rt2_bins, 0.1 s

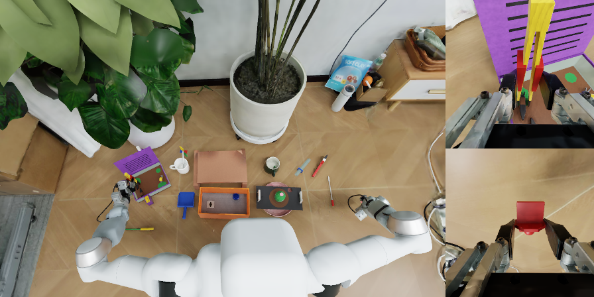R 314 -753 85, 28 -40 -87, 82 57 0, 37. L 508 602 139, 85 7 -52, 9 -100 2, 25. Camera 44 59 1506, 41 0 -91, -5 -100 -2

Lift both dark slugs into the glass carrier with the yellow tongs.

0 128 128 128 128 128 128 255 128 128 132 128 128 128 196
